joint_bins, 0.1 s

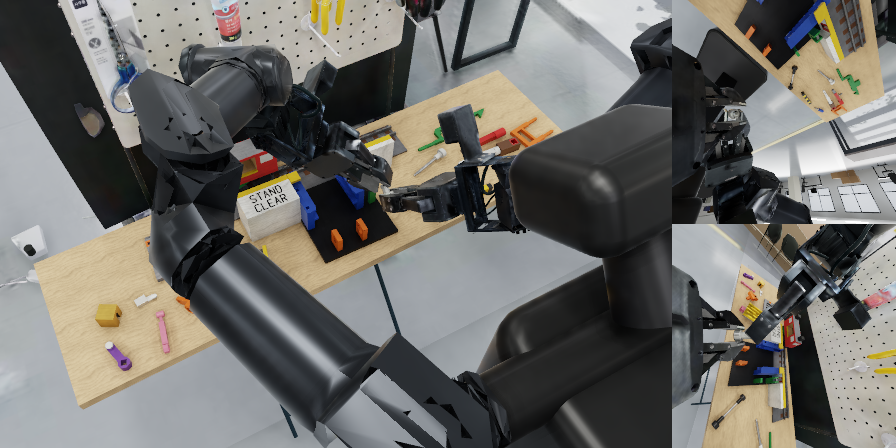R joints -86 -46 119 -138 -108 -22 -55, 384 -1 324, 66 46 -59, 29 -89 -36, 19. L joints -99 22 -112 -67 118 68 -37, 419 9 343, -39 -66 -65, -47 -46 75, 24. Camera -75 335 1080, 50 -26 -83, -45 -89 0

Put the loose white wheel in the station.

128 128 128 128 128 128 128 0 128 128 128 128 128 128 128 61
